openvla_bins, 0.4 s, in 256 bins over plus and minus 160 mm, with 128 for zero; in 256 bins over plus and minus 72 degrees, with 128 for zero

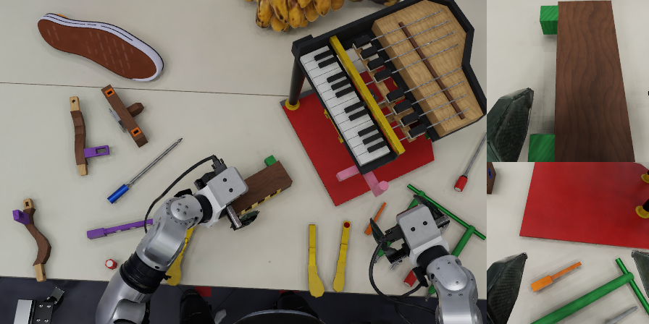R 266 87 851, -27 -57 77, 88 -48 -4, 82. L 1 60 916, 66 -17 73, 51 82 -27, 82. Camera 933, 0 -31 -95

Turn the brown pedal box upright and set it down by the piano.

128 128 128 128 128 128 255 133 128 137 128 128 128 255
